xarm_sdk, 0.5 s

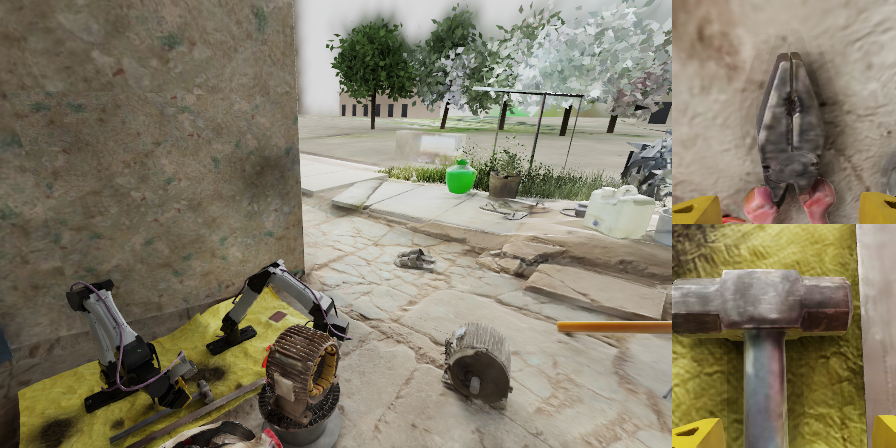R 198 -43 69, 2 61 -79, 100 -1 1, 51. L 353 354 48, 1 -28 -96, 86 -50 15, 48. Camera 1119 -184 948, -71 61 -34, 65 76 0
right.set_servo_cartesian([198.5, -42.9, 69.3, 179.0, -37.4, 89.8])
right.set_gripper_position(456)
left.set_servo_cartesian([353.2, 354.2, 47.9, 171.2, 13.6, 57.8])
left.set_gripper_position(436)

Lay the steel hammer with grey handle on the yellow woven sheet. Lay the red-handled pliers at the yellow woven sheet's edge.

right.set_servo_cartesian([192.5, -41.8, 68.0, 181.0, -37.9, 89.1])
right.set_gripper_position(445)
left.set_servo_cartesian([351.2, 351.1, 45.4, 171.6, 15.0, 58.4])
left.set_gripper_position(428)
